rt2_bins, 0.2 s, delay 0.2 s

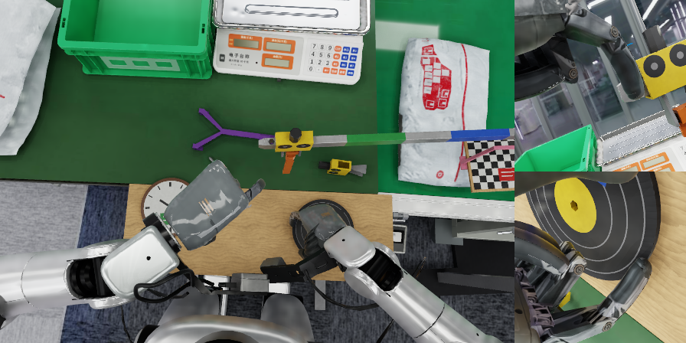R 261 -105 21, -18 -5 -98, 92 34 -18, 51, tips 73 124 118, 69 156 133, 26 100 80, 22 99 84, 8 124 87. L 297 9 280, 54 -28 -79, -52 62 -58, 66, tips 47 -114 134, 25 -156 151, -11 -109 87, -17 -112 85, -26 -133 88. Camera 209 -22 908, 20 2 -98, 9 -100 0

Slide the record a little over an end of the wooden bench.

0 127 124 128 128 128 128 119 128 128 128 128 128 128 128 128 128 128 128 128 128 128 128 128 128 128 128 128 128 87 128 128 128 128 128 128 128 128 128 128 128 128 128 128 128
